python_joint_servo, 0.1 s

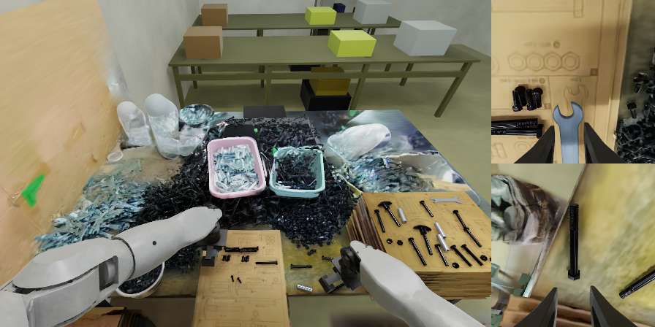R joints -16 -36 41 82 60 -6 74, 514 -274 61, 8 -15 -99, 91 42 1, 27. L joints 54 29 -91 -55 -61 -47 37, 626 191 51, 0 0 -100, 4 100 0, 24. Torso joints -162. Base. Camera 157 59 920, 74 2 -67, 1 -100 -1
right.servo_j([-0.276, -0.625, 0.722, 1.433, 1.052, -0.097, 1.290])
right.gripper.move(0.027)
left.servo_j([0.950, 0.507, -1.594, -0.961, -1.066, -0.817, 0.652])
left.gripper.move(0.024)
torso.move(-0.162)
base.move(0.000, 0.000, 0.000)

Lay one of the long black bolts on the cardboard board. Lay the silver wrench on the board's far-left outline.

right.servo_j([-0.275, -0.622, 0.724, 1.431, 1.058, -0.095, 1.284])
right.gripper.move(0.028)
left.servo_j([0.950, 0.507, -1.598, -0.956, -1.061, -0.815, 0.639])
left.gripper.move(0.010)
